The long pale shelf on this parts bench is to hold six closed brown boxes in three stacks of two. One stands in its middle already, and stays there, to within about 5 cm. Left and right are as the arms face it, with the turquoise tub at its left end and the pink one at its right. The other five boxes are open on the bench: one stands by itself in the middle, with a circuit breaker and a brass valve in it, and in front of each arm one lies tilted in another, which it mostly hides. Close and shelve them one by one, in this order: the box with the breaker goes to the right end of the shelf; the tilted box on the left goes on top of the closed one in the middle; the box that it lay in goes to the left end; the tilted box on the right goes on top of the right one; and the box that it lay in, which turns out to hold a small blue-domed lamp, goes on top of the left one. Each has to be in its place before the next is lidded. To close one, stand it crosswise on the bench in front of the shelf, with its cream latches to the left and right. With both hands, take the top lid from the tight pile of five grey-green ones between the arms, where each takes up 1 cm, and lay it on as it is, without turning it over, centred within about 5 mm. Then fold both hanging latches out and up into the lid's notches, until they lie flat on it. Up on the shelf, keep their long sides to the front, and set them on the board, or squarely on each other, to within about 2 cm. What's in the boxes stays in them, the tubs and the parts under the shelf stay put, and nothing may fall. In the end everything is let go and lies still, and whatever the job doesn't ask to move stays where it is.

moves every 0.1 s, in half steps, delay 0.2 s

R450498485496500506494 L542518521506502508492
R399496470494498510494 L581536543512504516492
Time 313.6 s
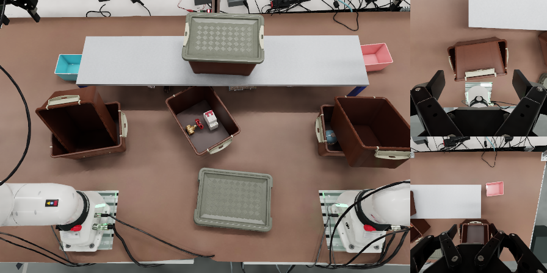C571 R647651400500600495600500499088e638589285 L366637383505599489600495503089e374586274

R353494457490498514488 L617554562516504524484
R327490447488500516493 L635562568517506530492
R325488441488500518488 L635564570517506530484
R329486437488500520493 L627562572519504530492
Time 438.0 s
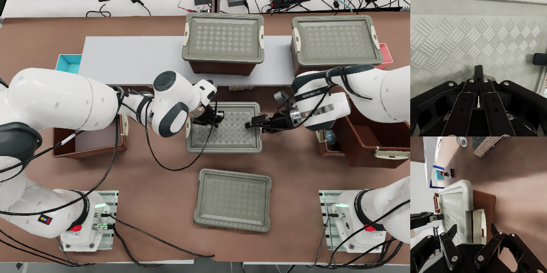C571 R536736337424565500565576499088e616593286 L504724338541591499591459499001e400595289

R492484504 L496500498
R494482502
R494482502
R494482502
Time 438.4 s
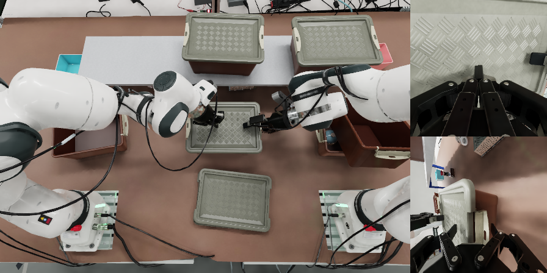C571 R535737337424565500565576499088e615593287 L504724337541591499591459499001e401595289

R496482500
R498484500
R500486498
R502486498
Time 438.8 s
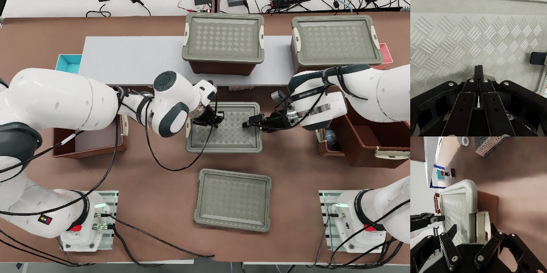C571 R534736337424565500565576500088e615593287 L504724337541591499591459499001e401595289

R502490498
R504494496
R506498494
R506500494
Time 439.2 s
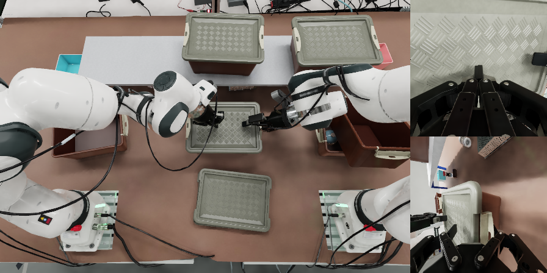C571 R533735338423564501564577501088e615593286 L504724337541591499591459499001e400595289

R506502494
R504500498
hold
hold
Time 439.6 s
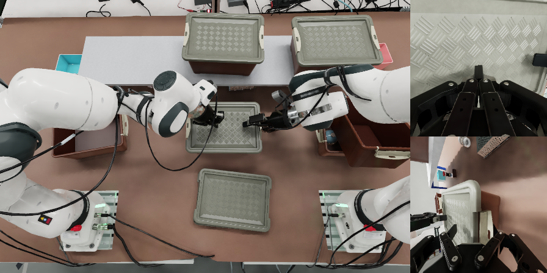C571 R534735337424564501564576500088e616592286 L504724337541591499591459499001e400595289

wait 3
R496492500 L502506500
R496486502 L502512502
R500480502 L502516502
R504478500 L504522502
R512478498 L506522502
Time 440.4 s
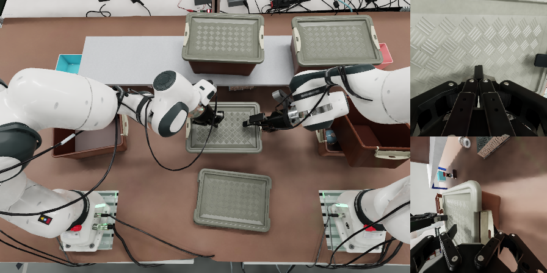C571 R534734338423564501564577499088e616592285 L504724337540591499591460499001e400595289

R518478498 L508524502
R520476498 L510522504
R520472498 L512520504
R520470498 L512518504
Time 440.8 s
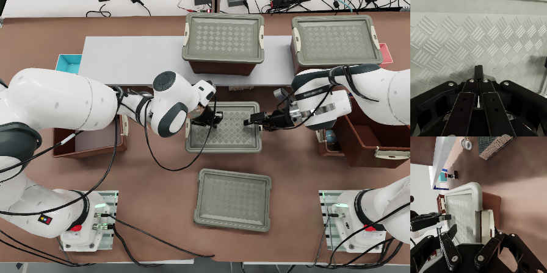C571 R535731338423564502564577498088e618591283 L503725337540592499592460500001e400595289

R520468498 L514516504
R516468498 L514514504
R512464500 L512514502
R506462502 L508514500
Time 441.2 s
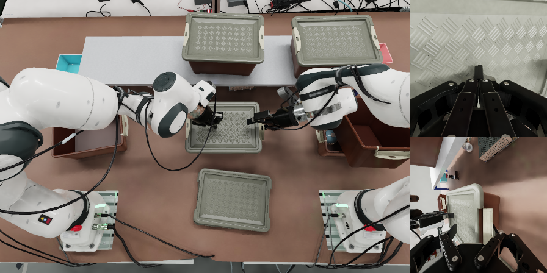C571 R538728337423564501564577498088e621589280 L503726338540592499592460499001e401595289

R500458502 L506512500
R492456502 L506512500
R488456502 L506512500
R484458502 L506504500
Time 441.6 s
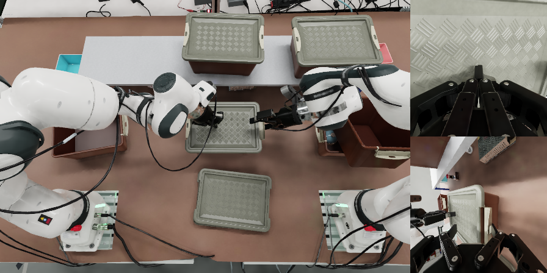C571 R540725337424565502565576498088e624588277 L504726338540591500591460499000e401596290

R486464500 L506498500
R498468496500496494491 L506482500
R510468496500496490491 L506468500
R522472496500498480479 L474452500500502512500
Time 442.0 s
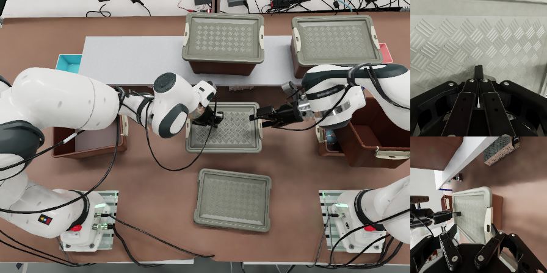C571 R538720338423564502564577498088e627587273 L504726338541591500591459499000e401596290

R532476497502498474487 L440438499500500522500
R544492495503498456468 L398436500499500538500
R554506493501498442479 L370436500501498550500
R558514495501498434460 L354446497503496558500
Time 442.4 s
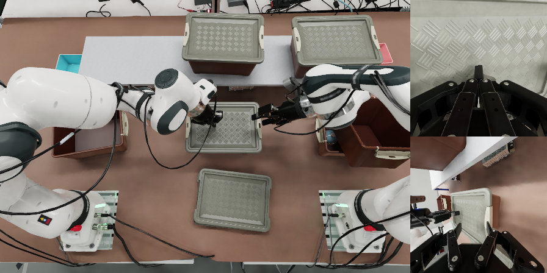C571 R542716338430571500571570497067e630586269 L500724338535594498594465498000e400594288

R560518497503498430476 L350456495505496560500
R562526503503498430461 L364470494503496552500
R568530507503500430476 L378482494503498542500
R558540509501500434477 L404496494502498526500
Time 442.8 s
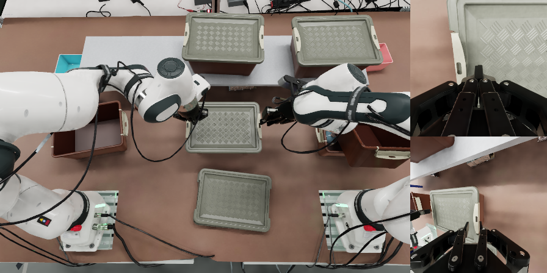C571 R549718336457590499590543498029e632586264 L480719339506600499600494497000e395590280

R542546511499500438493 L420508495502498514500
R520552516499498446493 L440522491502496506500
R504562518497498448500 L454532491
R488562520495498466500 L470538493
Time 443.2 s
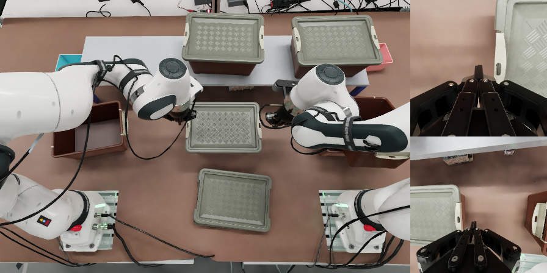C571 R559722335490599502599510497004e629586263 L467721339492600499600508497000e394590278

R476558522492498482500 L480544496
R476542522492496492500 L494542498
R484526522494496494500 L504536500
R488514520 L506522502
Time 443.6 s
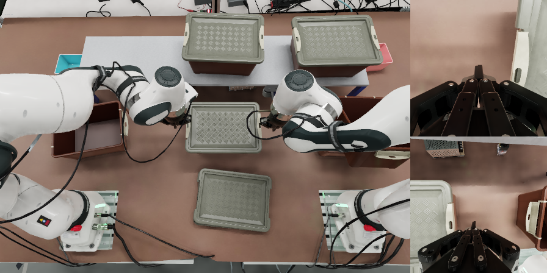C571 R560729335507600501600493497000e624587271 L463728338491600500600509498000e394590279

R492508518 L504508502
R494506516 L504496504
R494508514 L504490506
R494508512 L502488506
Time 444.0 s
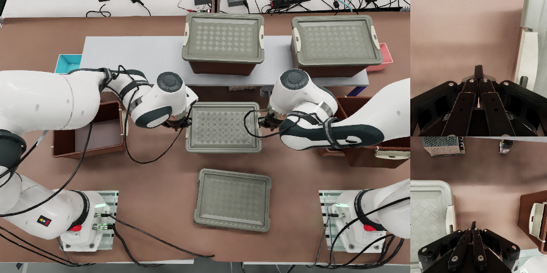C571 R559730336508600500600492498000e622588275 L463733338491600499600509498000e395591283

R494510508 L502488506
R494508506 L502488506
R498504502 L500490504
L498492502
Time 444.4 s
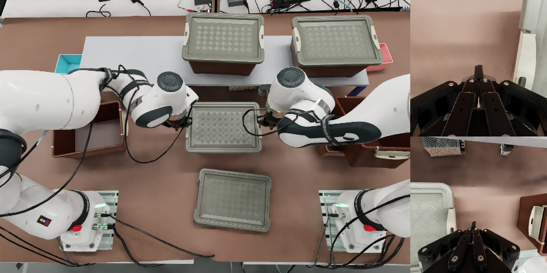C571 R558731337509600499600491499000e621589277 L463733338492600499600508498000e396591283

R502496498 L496494500
R502496498 L494494498
R502496498 L494496498
R502496498 L494496498
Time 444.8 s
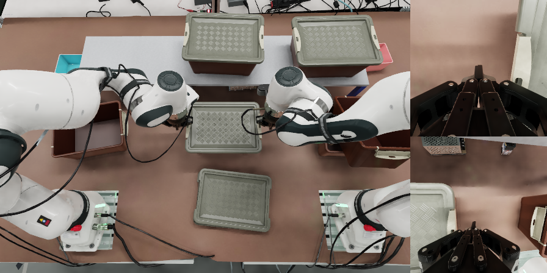C571 R558732337509600499600491499000e620589278 L464732339492600500600508499000e396591283

R504496498 L494498498
R504496498 L494498496
R504496498 L494500496
R504496498 L496500496
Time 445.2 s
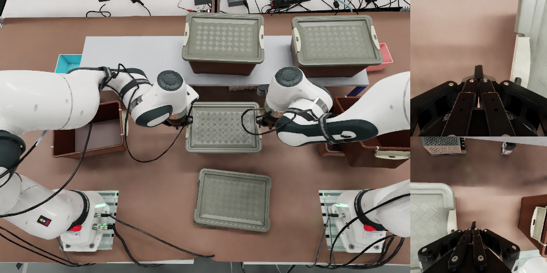C571 R558732337509600499600491499000e620589278 L464732339492600500600508499000e395591282

R504496498 L496502498
R504496498
R504498498
R504500496
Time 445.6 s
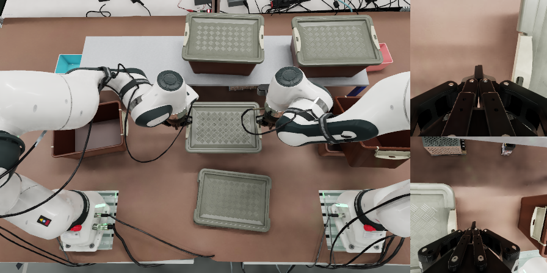C571 R558732338509600499600491499000e621589278 L463732339491600500600509499000e395591282

R502500496
hold
hold
hold
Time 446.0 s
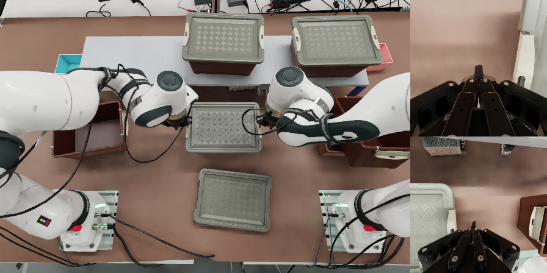C571 R558731337509600499600491499000e621589277 L463732338491600500600509499000e395591282

hold
R488502500 L510500500
R480502500 L520500500
R472502499 L528500501
R466502501 L536500501
R462502505 L542500499
R460502507 L544502499
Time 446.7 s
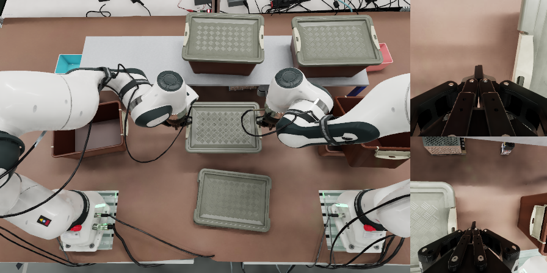C571 R557731336509600500600491498000e621589277 L463731339491600500600509499000e395591282

R462502507 L544502499
R464504507 L542504499
R464504507 L540504499
R466504507 L540506499
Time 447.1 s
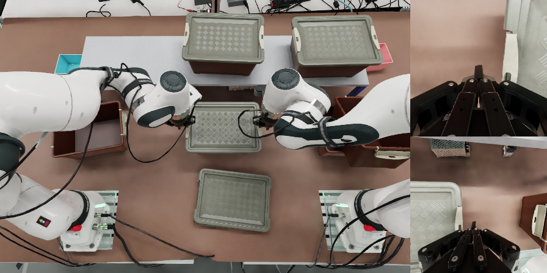C571 R554729336509600501600491498000e620589277 L467730339492600502600508499000e396591282

R468504507 L538506499
R470504507 L536504499
R474504508 L532504499
R476504508 L528502499
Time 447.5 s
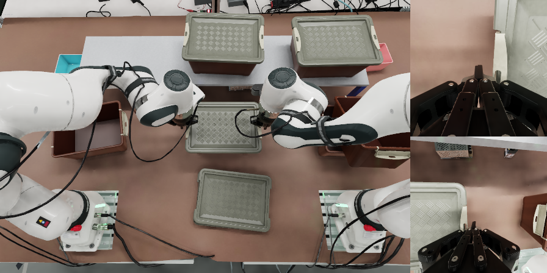C571 R551728336509600501600491498000e620589277 L469728339492600502600508499000e396591282

R478504508 L524502498
R480502506 L524502496
R480504506 L524504496
R480504506 L524504496
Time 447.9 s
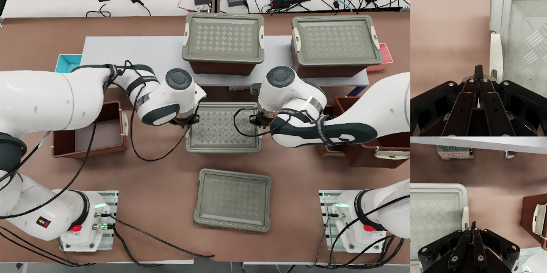C571 R551727337509600501600491498000e620589277 L470727339492600502600508499000e396591282

R480506506 L522506496
R482506504 L522506496
R482508504 L522506496
R482508504 L522506496
R482508504 L522508496
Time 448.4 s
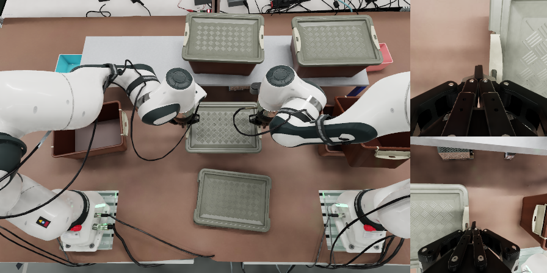C571 R550727337509600501600491498000e620589277 L470727339492600502600509499000e397591282

R484508504 L518508496
R486508504 L516510496
R486508504 L516510496
R486508504 L516510496
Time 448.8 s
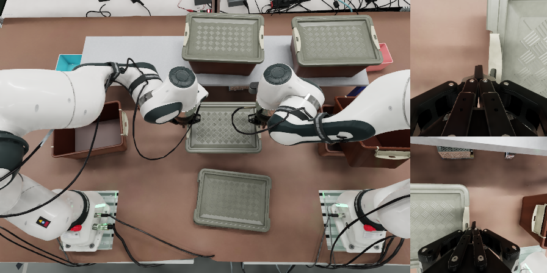C571 R550727337510599499599490499000e619589278 L471727339490600501600510499000e397592283

R486508504 L516508496
R486508504 L516508496
R486508504 L516508496
R486508504 L516508496
R488508504 L516508496
R486508504 L516508496
R486508504 L516508496
R504508502 L498508498
R520506500 L478506498
R532494501 L466494499
R544482501 L454482499
R548466499502500508500 L450466499500502492500
R550450497502500512500 L446450499500502490500
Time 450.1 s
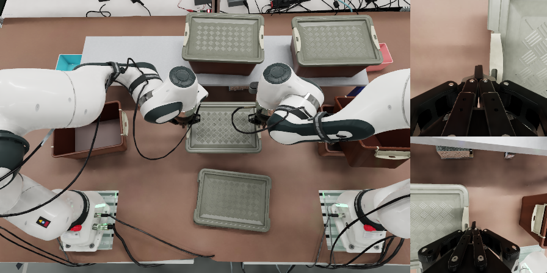C571 R550727337511599499599489498000e619589278 L470727339490599500599510499000e397592283

R542450493503500534500 L454448497503502468500
R536456493507500554500 L460454497507502448500
R534466495511502568500 L460464497509500432514
R538472493513504572500 L450472499513498434500
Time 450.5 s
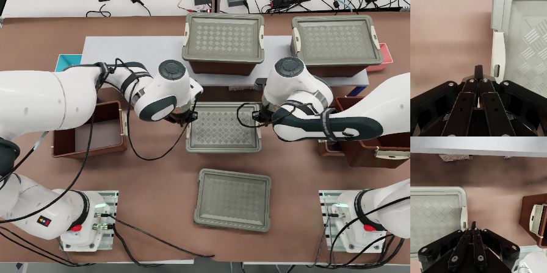C571 R551723338501600497600499498000e623588273 L470723338500600496600500499000e394590279

R538480491513502550500 L444478501515498452500
R532478489513502550514 L452476501515496450492
R520476490513504558505 L466472499513496442491
R516474492513504568506 L472470499513496432493
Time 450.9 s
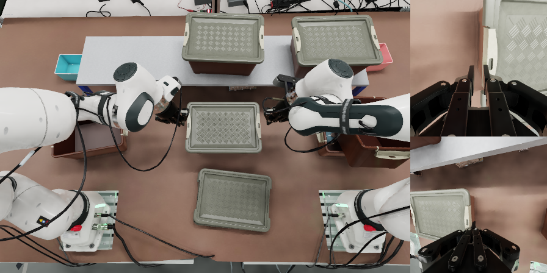C571 R553720338468595499595532497000e630586265 L469721338532595497595468500015e389587270

R520474494513504574494 L470470501513496426500
R520478496513504568510 L472474501513496430511
R514480494511504562509 L478476500511496436509
R508492496509504544529 L484486502511496454529
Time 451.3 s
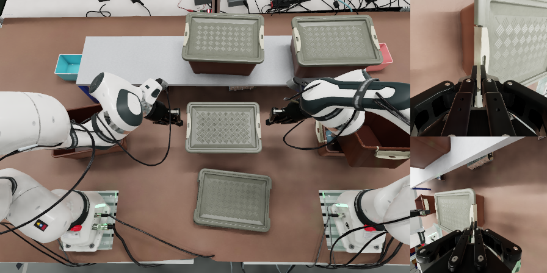C571 R552719337441581502581559497006e634586265 L470719338558581499581442501007e386587269

R504506496508504524521 L488500502510496474520
R496520494506504510539 L494514502508498488539
R492532494504504502527 L498524502506498494527
R490538496504504500540 L500530502504498498540
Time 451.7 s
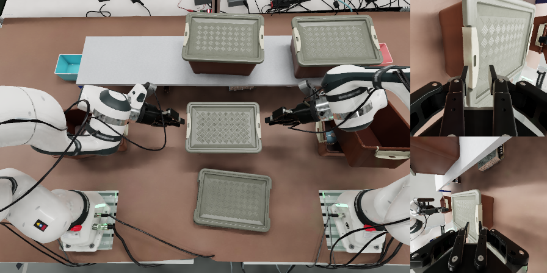C571 R551717337424565504565576498032e636586267 L471718338576565501565424500033e385587271

R488540502504502498529 L504534506504498500530
R494530504504502498520 L502524506506498500519
R502520506504504498512 L496516506506498500507
R508512506 L490508506506498500500
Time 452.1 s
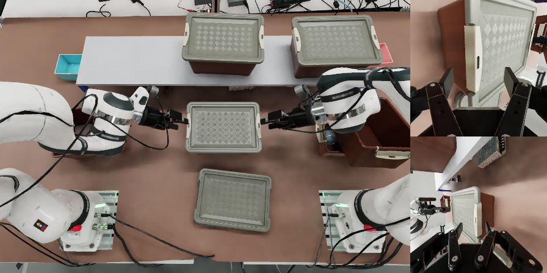C571 R548721336423564504564577498069e632586271 L473722337577564501564423500073e388587274

R510504506504504500500 L486502506506496500500
R512502504504504500500 L484498506508496500500
R512502502504504500500 L484498506508496500500
R512502502 L482500502506498502500
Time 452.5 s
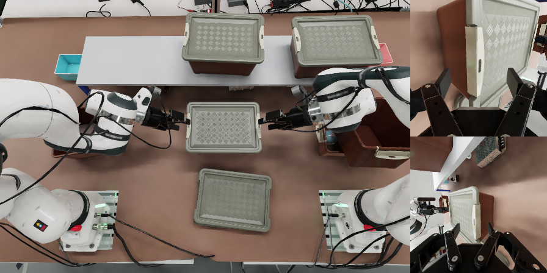C571 R547723336424564504564577498075e630587273 L474724338577564501564423500076e389588276

R514504500 L482500500
R514504498 L484498498
R512502498 L488496498
R508500498 L492492500
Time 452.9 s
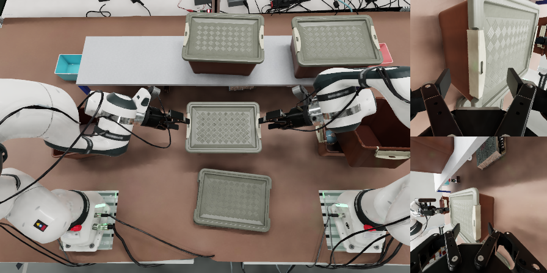C571 R548723337423564506564577498075e630587273 L473724338576564503565424499076e389588276

R504496500 L496490500
R504494500 L498490500
R502494502 L498494500
R502494502
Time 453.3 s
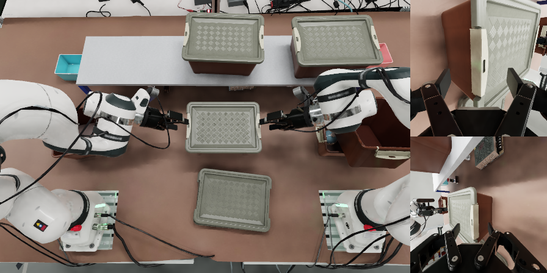C571 R549724337424565506565576498075e630587273 L472724338576565503565424499076e389588275

R500494500
R500494500
R500494498
R500496498
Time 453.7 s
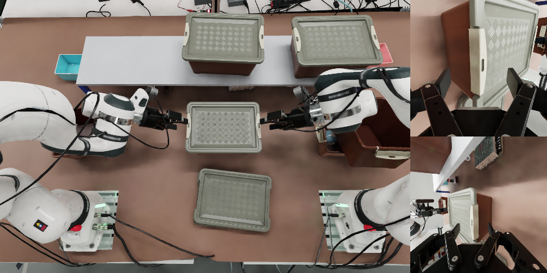C571 R549724337424565506565576498075e630587273 L471723338576565504565424498076e388588275

hold
hold
hold
hold
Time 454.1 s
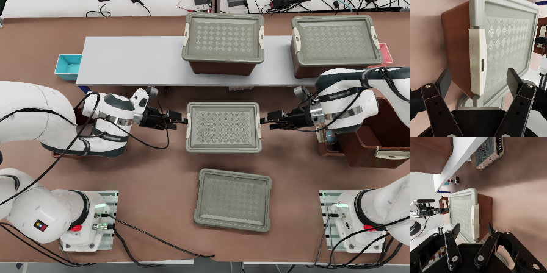C571 R549723337424564507564577498075e630587272 L471723338576565504565424498076e388588275

hold
R492510500 L510510502
R486518502 L516518502
R478524502 L524526502
R472532499 L530532503
R468534499 L534532503
R466534503 L536530505
